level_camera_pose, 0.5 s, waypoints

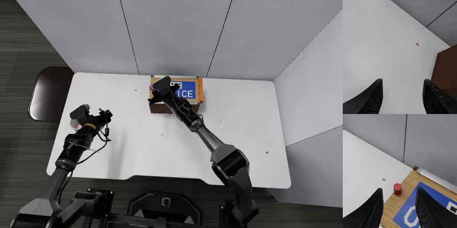R -66 768 442, -48 50 72, 83 1 56, 34. L -292 787 313, 8 69 72, 83 -45 34, 44. Camera 996, 0 93 38, 100 0 0
R484692360452550572583501556034 L427697328508569572583455534044

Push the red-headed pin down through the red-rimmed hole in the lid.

R484692360452551571583500556036 L398693312478581554594501535050
